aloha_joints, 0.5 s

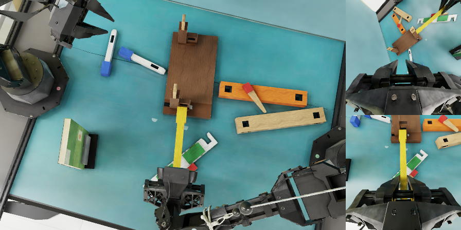R joints 34 41 -15 -37 85 123, -147 -13 53, 66 11 -74, 17 -99 1, 19. L joints 43 -44 41 -27 56 81, 119 222 282, 13 -68 -72, -84 31 -45, 24. Camera -206 -21 979, 23 6 -97, 26 -97 0
[0.755, -0.765, 0.717, -0.466, 0.979, 1.407, 0.37, 0.588, 0.719, -0.258, -0.648, 1.475, 2.152, 0.29]

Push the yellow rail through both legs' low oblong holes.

[0.755, -0.765, 0.717, -0.466, 0.979, 1.407, 0.39, 0.585, 0.720, -0.287, -0.637, 1.510, 2.154, 0.00]
